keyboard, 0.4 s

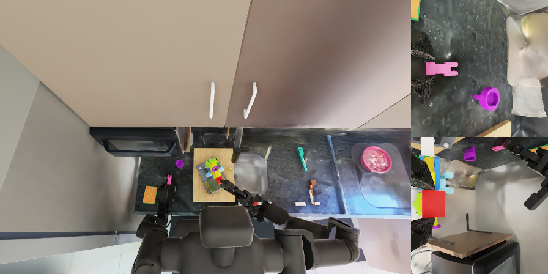R 92 1133 226, -81 2 59, 0 -100 3, 40. L -208 1336 248, -2 63 78, 100 2 0, 26. Camera 1347, 1 92 39, 100 -1 0

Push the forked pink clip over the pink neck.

R> x40 L> w1 x26
